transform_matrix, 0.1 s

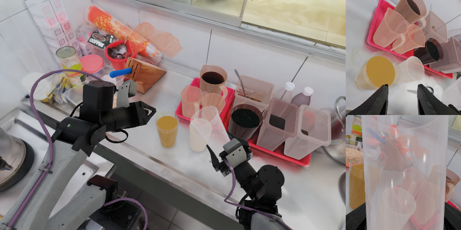R 292 -22 211, 54 84 0, 79 -51 35, 68. L 253 206 268, 82 -27 -50, 10 -79 60, 28. Camera -60 -49 767, 54 29 -79, 48 -88 0
right matrix: -0.290 0.789 0.542 0.292 0.191 -0.507 0.840 -0.022 0.938 0.347 -0.003 0.211; gripper: 0.068
left matrix: 0.562 0.105 0.820 0.253 0.547 -0.791 -0.274 0.206 0.620 0.602 -0.502 0.268; gripper: 0.028

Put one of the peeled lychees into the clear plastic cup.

right matrix: -0.513 0.707 0.486 0.297 0.277 -0.400 0.874 -0.026 0.812 0.583 0.009 0.210; gripper: 0.066
left matrix: 0.613 0.288 0.735 0.255 0.599 -0.777 -0.194 0.242 0.516 0.559 -0.649 0.263
